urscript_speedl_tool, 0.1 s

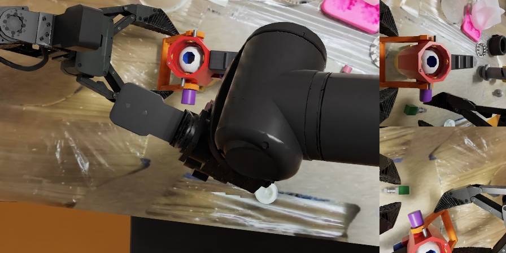R -202 858 68, -33 93 15, 43 0 90, 30. L -241 872 167, 69 72 -8, -12 0 -99, 78. Camera 901, -25 96 9, 97 25 0

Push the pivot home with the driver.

speedl(in_tool([-0.001, 0.004, 0.033, 0.00, 0.00, 0.00]), a=5) # right
rq_move(171) # right
speedl(in_tool([0.000, 0.000, 0.000, 0.00, 0.00, 0.00]), a=5) # left
rq_move(157) # left
